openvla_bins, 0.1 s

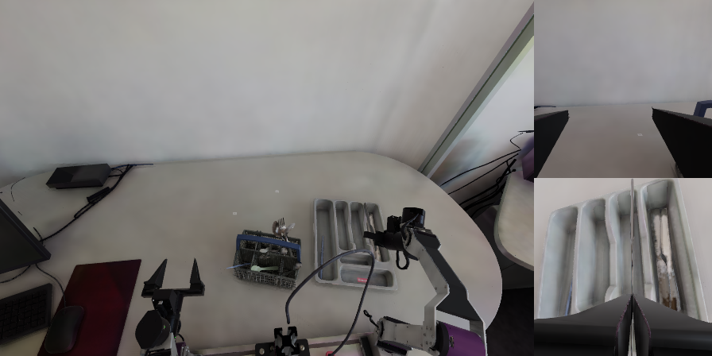R 391 223 841, -11 22 97, 97 26 5, 2. L -258 252 694, -3 -77 64, 100 -2 2, 87. Camera 906, -2 -66 -75

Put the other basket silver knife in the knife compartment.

135 133 135 133 134 121 0 128 128 128 128 128 128 255
